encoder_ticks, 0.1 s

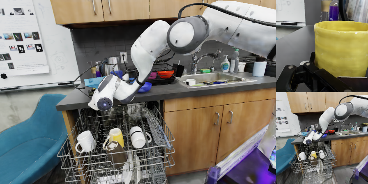R joints 29 65 6 -65 -126 124 -42, 828 369 53, 98 -19 -6, -19 -98 0, 84. Camera -67 573 306, 83 -47 -32, -51 -86 -7
2380,2789,2119,1310,618,3453,1570,84

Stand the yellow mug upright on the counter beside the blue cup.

2390,2816,2107,1339,598,3466,1588,43
